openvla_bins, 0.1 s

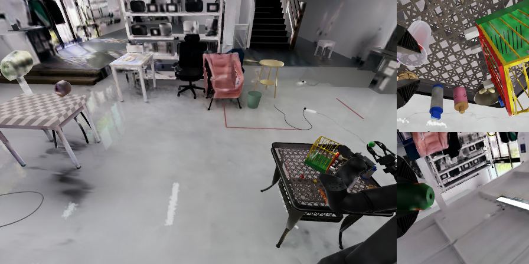R 1165 80 1226, -38 -82 42, 45 -56 -69, 35. L 984 241 1156, 49 37 79, 77 -61 -19, 37. Camera 1055, 0 -81 -59

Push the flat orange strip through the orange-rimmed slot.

128 128 128 128 128 128 0 122 136 126 124 129 136 96
